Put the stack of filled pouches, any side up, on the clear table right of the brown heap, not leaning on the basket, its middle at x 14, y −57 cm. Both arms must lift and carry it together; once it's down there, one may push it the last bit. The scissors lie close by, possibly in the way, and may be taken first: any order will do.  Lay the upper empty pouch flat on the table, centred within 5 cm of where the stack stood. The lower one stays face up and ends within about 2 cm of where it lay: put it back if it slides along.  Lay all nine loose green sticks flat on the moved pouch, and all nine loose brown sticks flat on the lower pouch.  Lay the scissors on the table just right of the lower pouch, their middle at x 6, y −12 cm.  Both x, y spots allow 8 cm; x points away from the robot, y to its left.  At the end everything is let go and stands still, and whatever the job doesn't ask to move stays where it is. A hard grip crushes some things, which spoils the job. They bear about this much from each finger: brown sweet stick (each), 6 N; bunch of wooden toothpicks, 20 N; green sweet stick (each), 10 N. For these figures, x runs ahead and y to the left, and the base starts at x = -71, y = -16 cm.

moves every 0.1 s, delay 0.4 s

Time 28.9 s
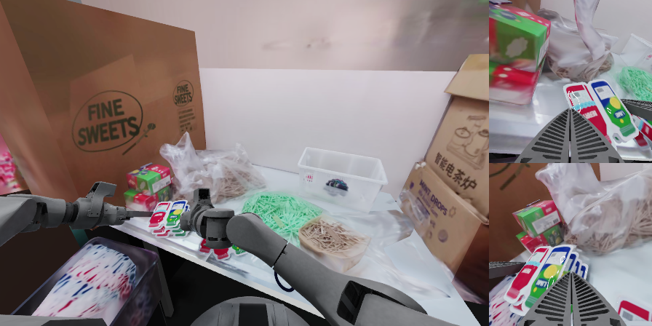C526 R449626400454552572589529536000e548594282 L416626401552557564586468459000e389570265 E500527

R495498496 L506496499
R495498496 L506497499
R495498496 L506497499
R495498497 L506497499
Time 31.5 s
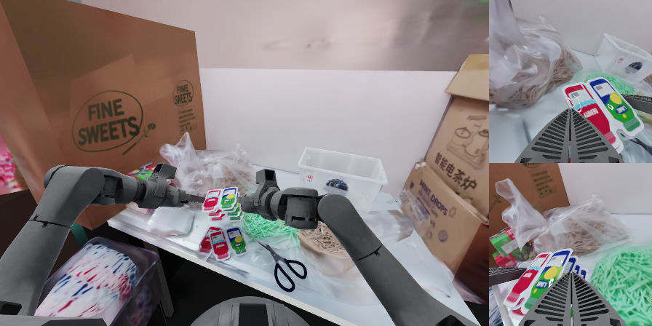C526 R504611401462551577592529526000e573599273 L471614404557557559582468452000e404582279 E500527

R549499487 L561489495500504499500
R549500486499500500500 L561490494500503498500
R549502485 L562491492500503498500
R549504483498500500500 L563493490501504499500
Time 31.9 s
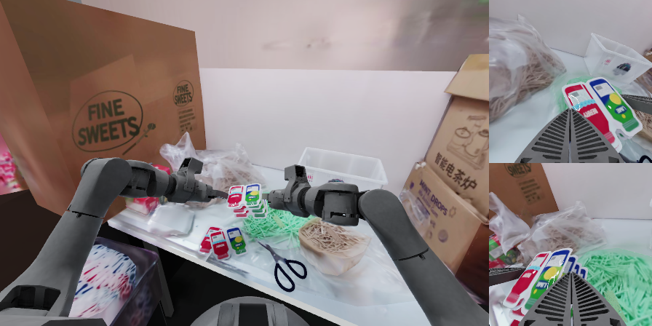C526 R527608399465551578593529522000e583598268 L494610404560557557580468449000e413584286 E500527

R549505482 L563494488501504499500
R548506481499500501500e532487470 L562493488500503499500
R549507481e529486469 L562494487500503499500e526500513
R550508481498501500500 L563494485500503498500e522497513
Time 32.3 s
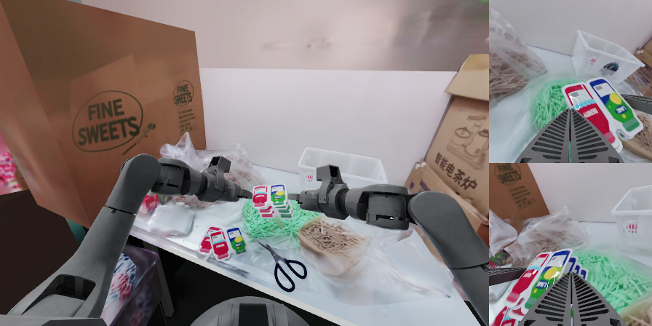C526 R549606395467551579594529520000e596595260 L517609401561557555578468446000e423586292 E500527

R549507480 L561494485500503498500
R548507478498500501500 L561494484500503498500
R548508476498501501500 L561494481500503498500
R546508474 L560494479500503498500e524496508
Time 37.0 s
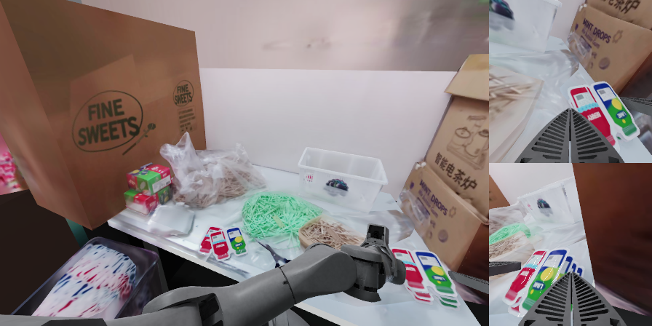C526 R653634342474552581595529512000e613578217 L616634353568556547570466437000e473584297 E500527

R497478499 L463475518507503504500
R497485499 L450491524509504505500
R498493499 L441502528510504506500
R497498499 L439504528510505507500
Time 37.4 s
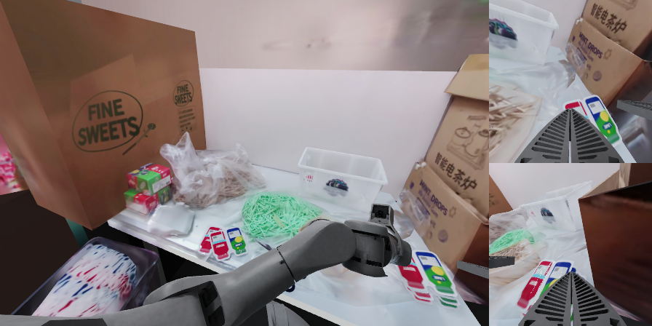C526 R654621341474552582595529511000e615575216 L612616355568555548570468436000e469583300 E500527

R497500500 L437505528510504507500
R498499500 L436504528510504507500e446496499
R498499500 L434507523510504507500e443495493
R498500500 L434512515510504507500
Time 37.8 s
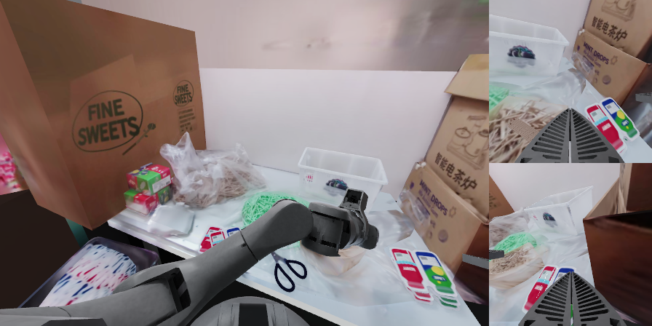C526 R653618341474552581595529512000e616573215 L592613365568553550567481428000e453582304 E500527

R498500500 L432515510504493506540
R498499500 L431514507498482504540
R498499500 L436519493495479503540
R498500500 L438522487495479502540e499534450
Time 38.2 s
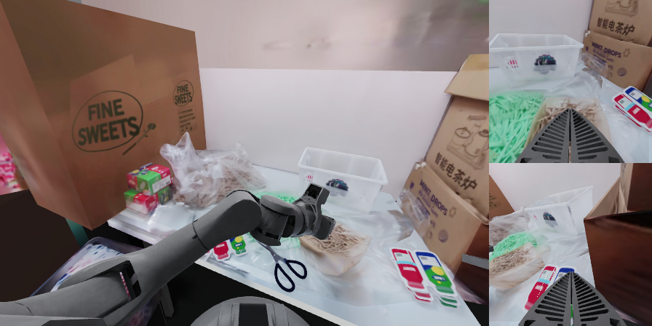C526 R653618341474552581595529512000e616573215 L568614374568551553563497422000e434581303 E500527

R498500500 L443523483495480502540e505534446
R498499500 L449524480494482502540
R498499500 L454519483495484502540
R498500500 L458516485496485501530e518523452
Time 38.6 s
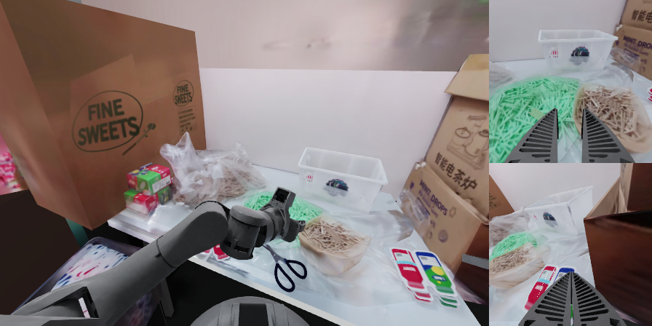C526 R653618341474552581595529512000e616573215 L540618379548554569583499444061e424587291 E500527

R498500500 L453517484496483501514e534528437
R498499500 L451522479494481501505
R498499500 L455522478494482500500
R498500500 L454518483495483501500
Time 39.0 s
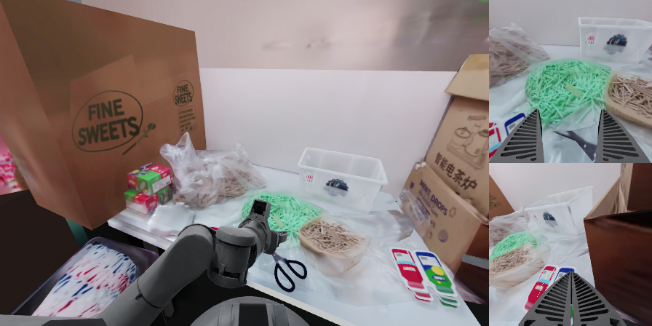C526 R653618341474552581595529512000e616573215 L519624376527558576594500467115e428597273 E500527

R498500500 L466513487496488501500e525504468
R498499500 L480509490497492500500
R498499500 L493506494499497499500
R498500500 L495503498
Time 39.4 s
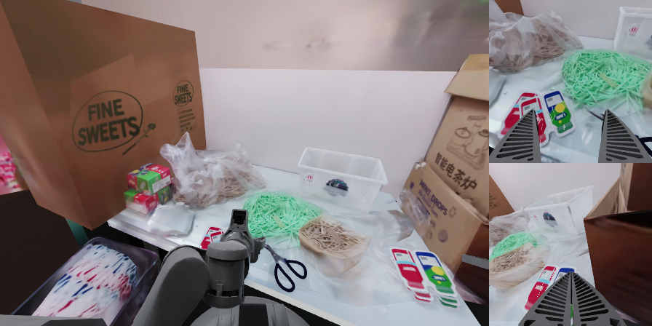C526 R653618341474552581595529512000e616573215 L498630371506563577600500492118e438603254 E500527

R498500500 L496501500e504500497
R498499500 L497500500e506500498
R498499500 L499501498
R498500500 L498501499
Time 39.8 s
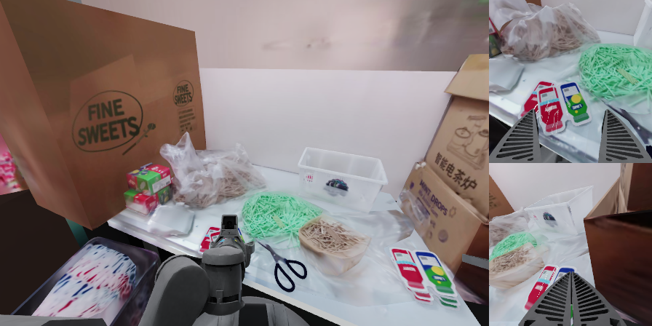C526 R653618341474552581595529512000e616573215 L494633369501565576600500498118e443604247 E500527

R498500500 L498501499
R498499500 L498501499
R498499500 L498501499
R498500500 L498501499
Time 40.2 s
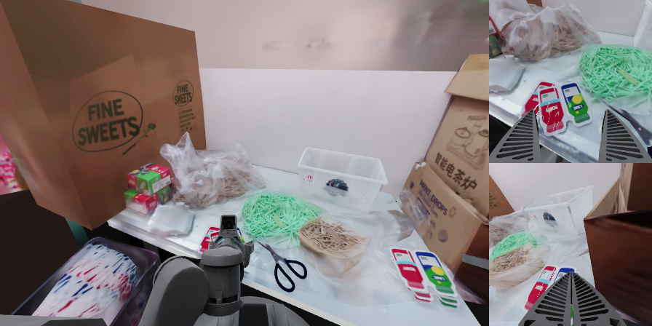C526 R653618341474552581595529512000e616573215 L493633369501565576600500499118e443604246 E500527

R498500500
R498499500
R498499500
R498500500
R498500500 L500505502499497501500
R498499500 L500510504499494500500
R498499500 L502516506500491499500
R498500500e500500499 L500511505501493500500e515500496
R498500500e500500499 L501504502e507500498
R498499500 L504511502500495499500
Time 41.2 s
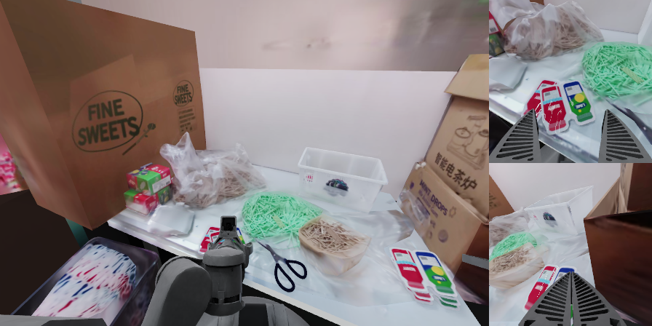C526 R653618341474552581595529512000e616573215 L493635369498566575600501503118e445604246 E500527

R498499500 L503514503500494499500
R498500500 L502511502500497500500
R498500500 L501507502
R498500500 L500507502
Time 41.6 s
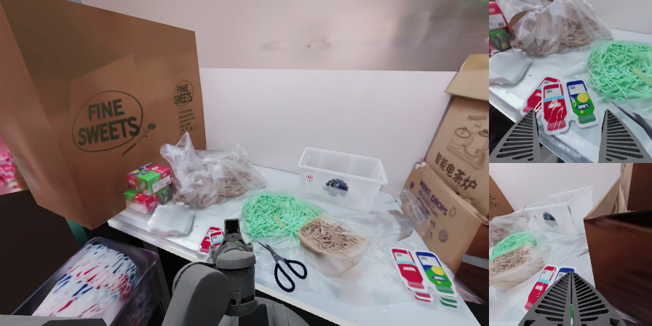C526 R653618341474552581595529512000e616573215 L492639371491565576599501511118e449604245 E500527

R498500500 L501507501
R498500500 L501507501
L502504500500500499478
L502502499500500499478e504500497
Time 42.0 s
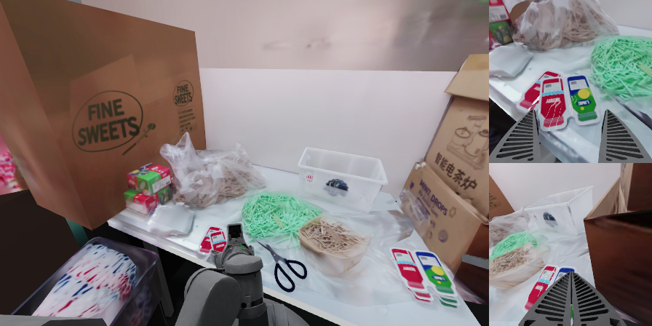C526 R653618341474552581595529512000e616573215 L492644371489565575599501514118e450605245 E500527

L501501500500500500481
L501501499500500500481
L500501499500500500481
L501500500
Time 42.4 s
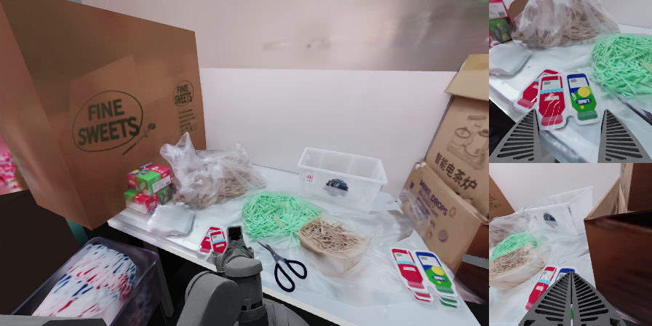C526 R653618341474552581595530512000e616573215 L492645372489565575599500514116e449604245 E500527

L501500500
Re500500500 Le496500503
L500497500
L500494500
L502488500500505500490
L503484500500510500490
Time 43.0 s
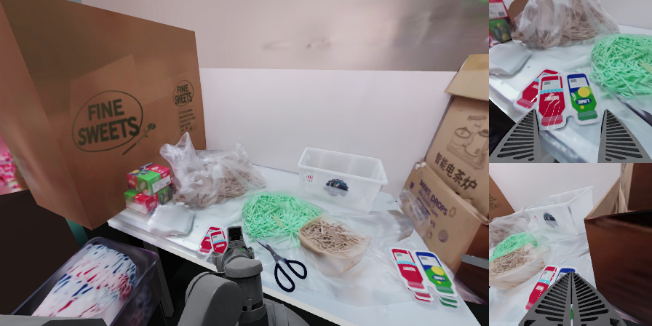C526 R653618341474552581595530512000e616573215 L492645372489565575599500514116e449604245 E500527

L501484501500511500490
L501486501500510500490e498500496
L501492501501505500490e504500495
L503498498
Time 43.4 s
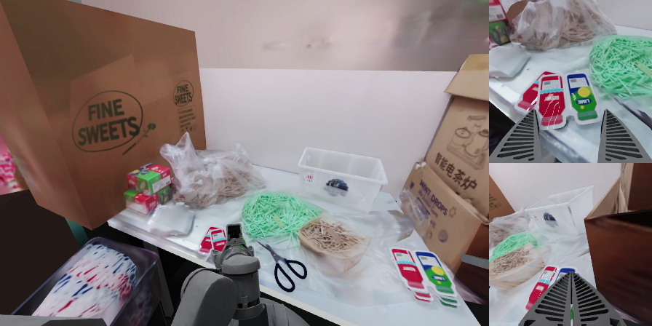C526 R653618341474552581595530512000e616573215 L493641371494565576600500508116e448604245 E500527

L502500499
L502499500
L502499500
L502499500
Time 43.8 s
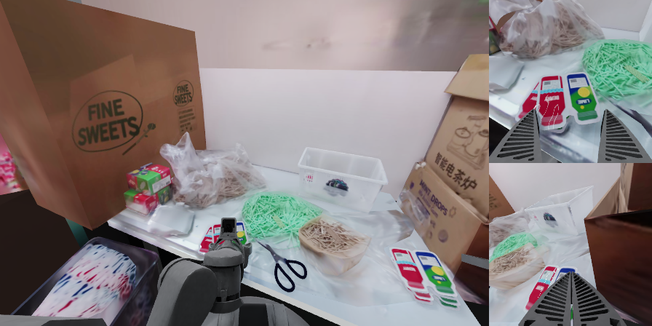C526 R653618341474552581595530512000e616573215 L492638372500565576600501499115e446604245 E500527

L502499500
L502498500
hold
hold
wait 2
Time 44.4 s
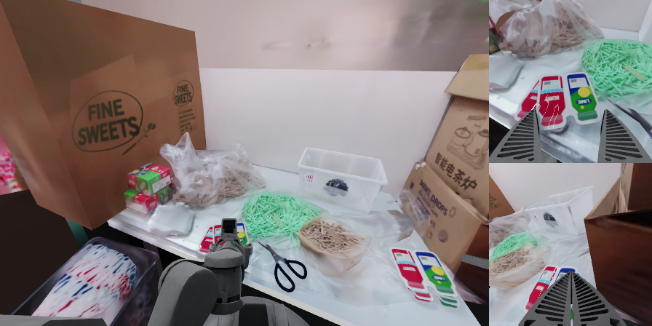C526 R653618341474552581595530512000e616573215 L493638371500565576600500499115e445604244 E500527

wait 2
R494500502499499499540 L494500502500502500490
R488500505499498498540 L488500503500503500490
R473500512497495496540 L475501506499507500490
R461500518495493494540 L466500509499510500490
R450499523494491492537 L455498512500512501490
R445498525493491491521 L451499513500513501490
R443496527493490490507 L449500513500513502490
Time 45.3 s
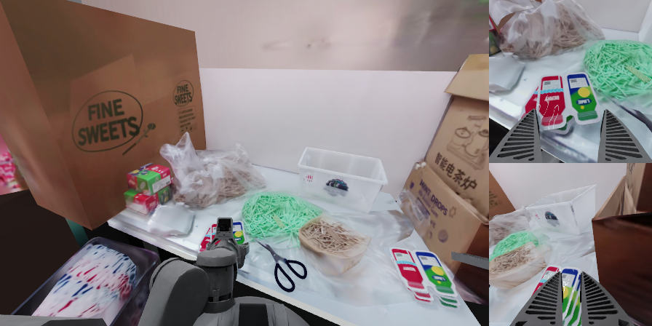C526 R648618344473555579595527514043e617573216 L488638373504565576600499495115e438603245 E500527

R444496527494489490500 L451501512500513502490
R445495528494490490500e512496544 L451500512500512501490
R446493529494490490500e512493551 L452501511500511501490e442450500
R452488530496491490500 L453502510500511501490e451449502
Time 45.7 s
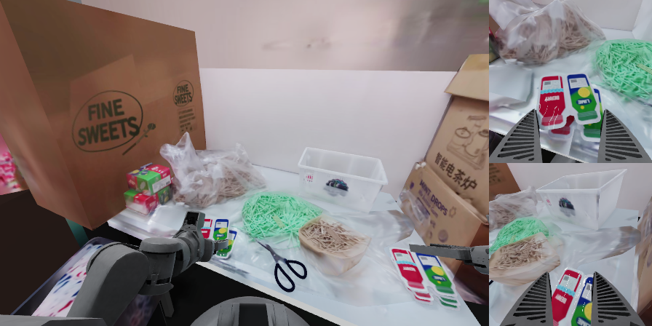C526 R627619354471566569596518523078e620571223 L469638379517565574598500478115e417596247 E500527

R459487529497492491500 L451501510500511502490
R466487525498493492500 L455502509500510502490
R474485525499494493500e510473541 L459501509500509501490
R478486523499495494500e508472537 L471504507499506501490
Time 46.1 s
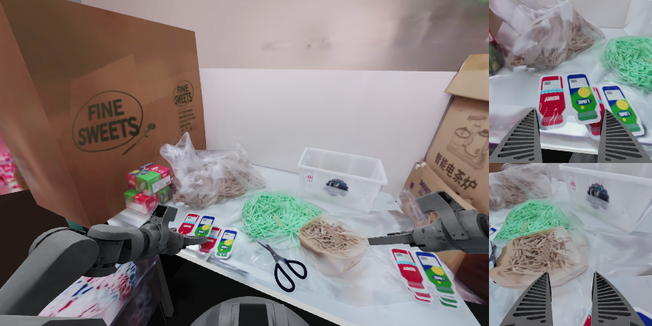C526 R604621364471577557593510535079e625568239 L451637384529564571593499462114e395580248 E500527

R485485524500496493500 L480506505
R486482524501497495500 L492511503
R486480523502497496500 L497515502
R487484518502498497500 L500513501
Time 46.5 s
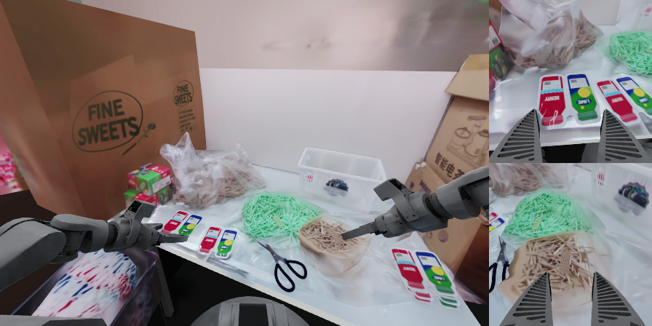C526 R589622370472583548590506544079e628562256 L437638388537565566587500451114e386567250 E500527

R488487515501498498500 L500508501
R492492508e500492512 L500503501501501499514
R500492508e504489503 L500500501501501499507
R505492507 L500500500500500500506
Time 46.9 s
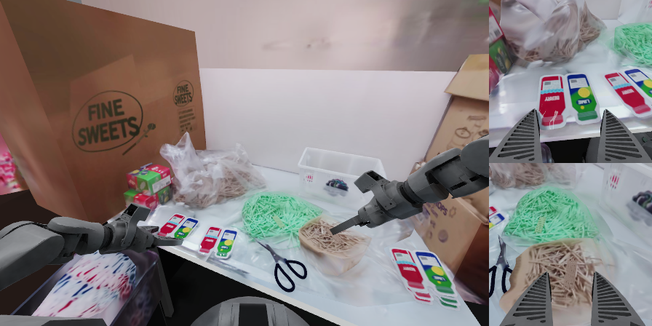C526 R583620376475585546588500547079e628559267 L435644388537566566587501451114e385566252 E500527

R503496503
R502497502
R501497502
R501498502
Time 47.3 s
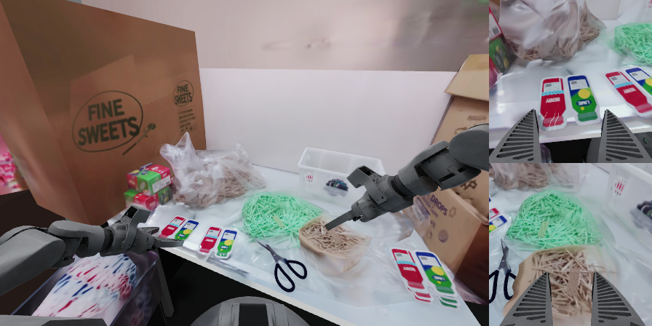C526 R581618378475586545587500549079e627558271 L435644389538565566587501450118e386566252 E500527

R501498502
R501498502
R501498502
R501498502
R501498502
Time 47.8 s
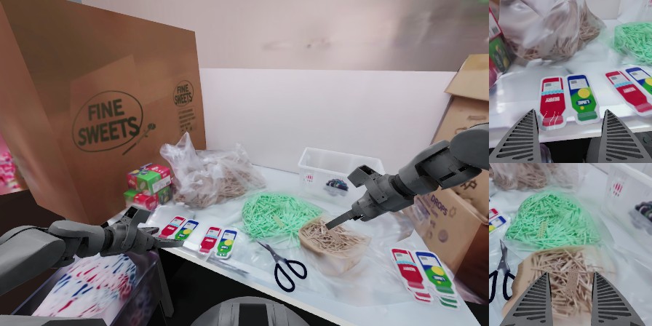C526 R581618378475586545587500549079e627558271 L435645389537565566587501450118e386566252 E500527

R501498501
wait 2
R500505501500503500460 L500493499
R500512502500507500460 L499486498
R499522499500509500472 L494478496
R498527498499511500500e499508492 L491475493
R497524497499507501500e503499492 L481475491499497499500
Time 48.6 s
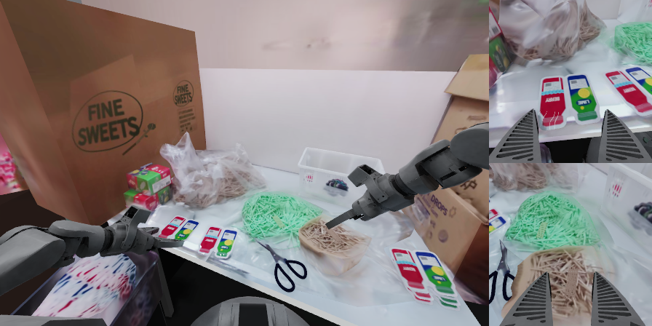C526 R581618379476585546588499547061e627559271 L435644388537565566587501450118e385566251 E500527

R504512503501504499500 L472477489499493499500
R503511501 L465482487498490500500
R499513498 L461485486498490500500
R500510499e502497497 L458485486499490499500
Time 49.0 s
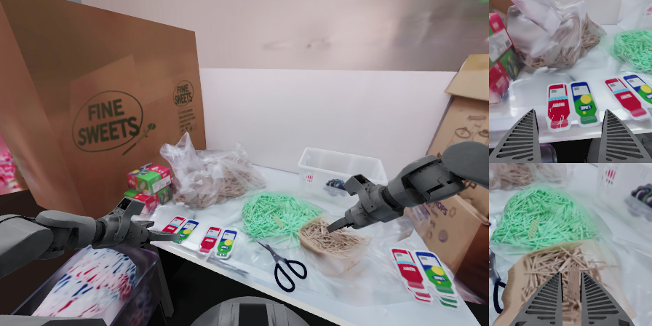C526 R580627378481585548593501536034e625563270 L430633388536565567588501452118e384563248 E500527

R500507499e503496498 L458485486499489499500
R502502501 L459485487498489499500
R502504500 L459484488498490499500
R502504500500500500492 L469488491499493500500
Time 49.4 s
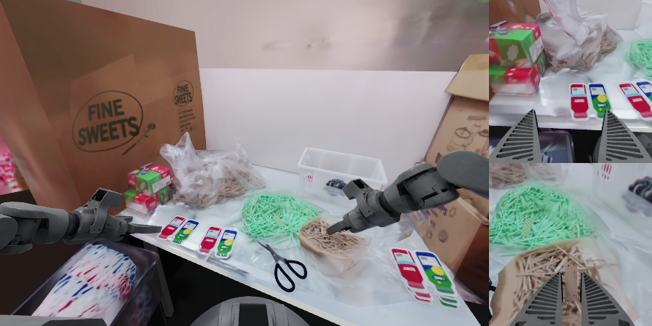C526 R580631378483586549594500534034e625563268 L413624385526565571594501465118e383561241 E500527

R502503499500500500492 L479493494499495500500
R501503498499500500489 L491497497
R501503497499500499493 L497498499
R500503497
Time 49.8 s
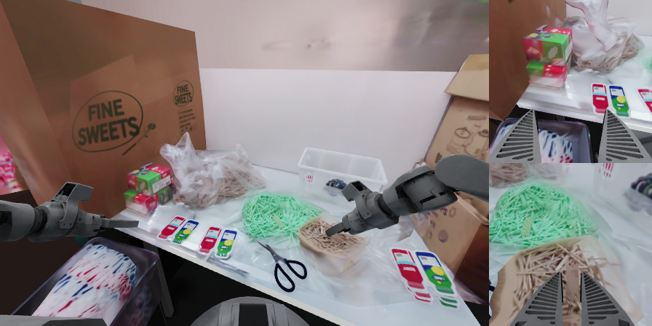C526 R580631379482585550594500534030e626562268 L396618381516566573598500479118e384561237 E500527

R500503497
R500503497
R500503497
R500503497499499500493
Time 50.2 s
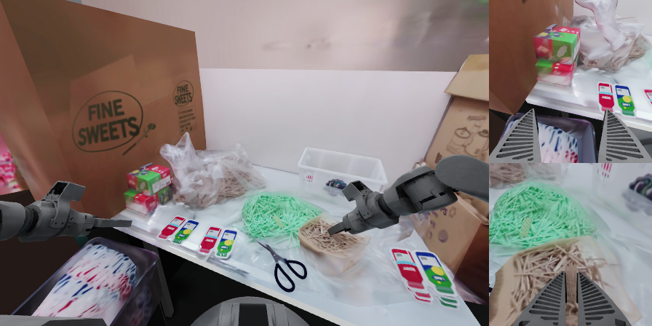C526 R581631380483585550594499534019e626562268 L394617380514567573598500481118e384561236 E500527

R500503497499499500493
R501503497
R501503497
R501503497
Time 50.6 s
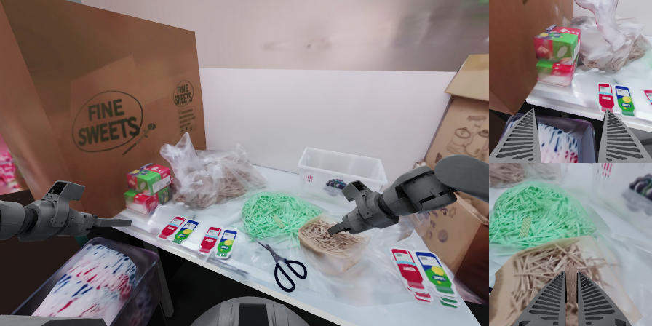C526 R580631380482585550594500534016e626563268 L394617380515567573598500481118e384561236 E500527

R501503497
R501503497
R501503497
R501502498
R501502498
R501501498
R501500497
R501500498 Le497493497
R501499498 Le497491497
R500497498
R500496499
R500491500 L500498502
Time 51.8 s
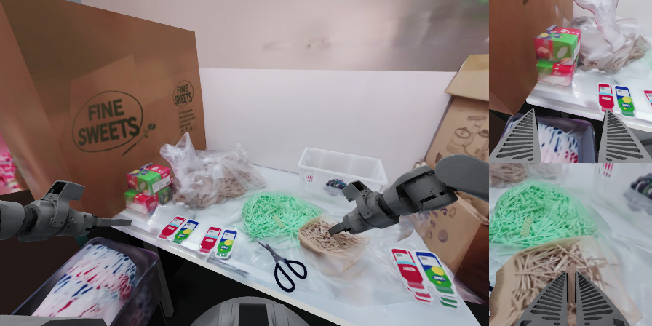C526 R581631379482585549594500534013e626562268 L394617380515567573598499481118e383560236 E500527

R500487500 L500498502
R500479501
R500472501 Le498493498
R501473502 Le497492498
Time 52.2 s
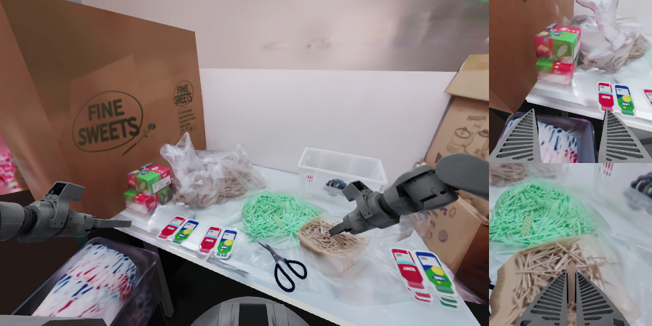C526 R581630379482586548594500534013e626562269 L394617380515567573598499481118e383559236 E500527

R502479502e504487503
R501488502e504490501
R501493503
R499496502
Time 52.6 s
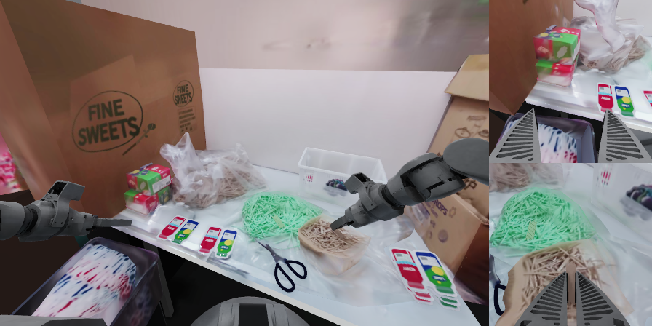C526 R581622378482586548594500534013e627559270 L394617380515567573598499481118e382558235 E500527

R499498500
hold
hold
hold
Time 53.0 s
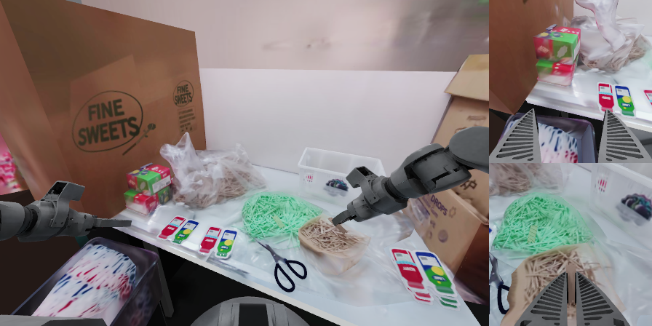C526 R581619379483586549594499534013e628556271 L394617380515567573598500481118e382557235 E500527

R498499500
hold
hold
hold
R492500501
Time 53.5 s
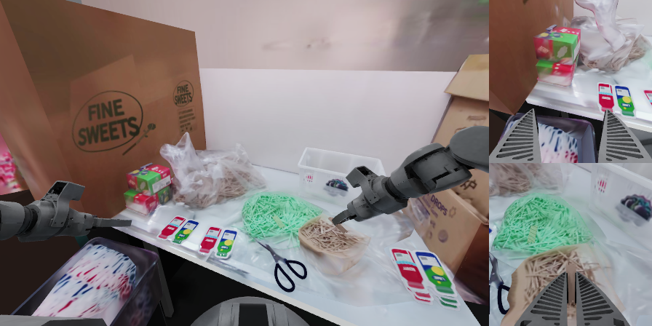C526 R581619379483586549594499535013e628557271 L394617380515567573598500481118e382557235 E500527

R485500501500499500500
R467499501500496500500
R454498502500495500500
R440496504501494501500e482509528
R435495505502493501500e480506531
R435491510503493501500
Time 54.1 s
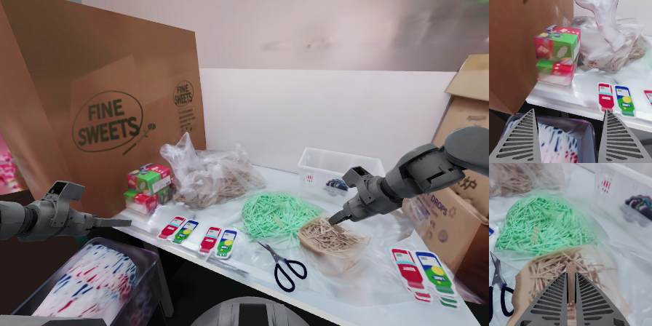C526 R575620379482586548593499536013e625559275 L394617380515567573598500481118e382557235 E500527

R433495509502493501500
R432501506501493501500
R432503505501493501500e469501532
R432507505501494501500e470498530
